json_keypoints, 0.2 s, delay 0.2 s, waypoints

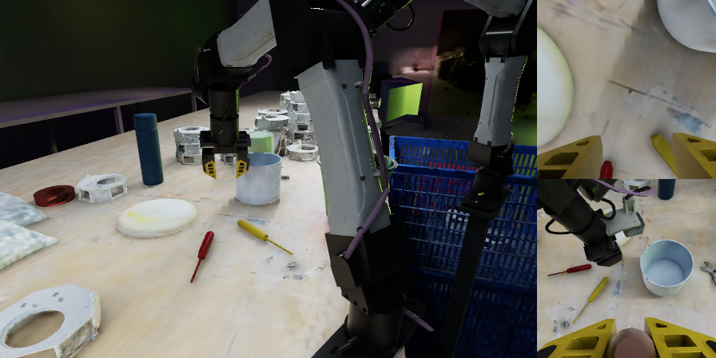R 273 34 355, 59 49 -64, 55 -83 -12, 17. L 406 209 109, 18 -12 -98, -61 -79 -2, 42. Camera -124 629 342, 65 -68 -35, -72 -69 0
{"right": {"points": [202.7, -24.4, 432.0, 263.2, 49.4, 356.9, 283.4, 19.2, 352.4]}, "left": {"points": [384.2, 223.4, 225.7, 386.9, 184.6, 108.0, 424.5, 233.7, 109.0]}}

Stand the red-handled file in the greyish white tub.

{"right": {"points": [264.5, -2.7, 405.0, 323.8, 65.0, 325.0, 335.3, 46.5, 320.9]}, "left": {"points": [379.3, 246.7, 212.3, 342.4, 244.5, 94.1, 386.4, 287.9, 95.7]}}
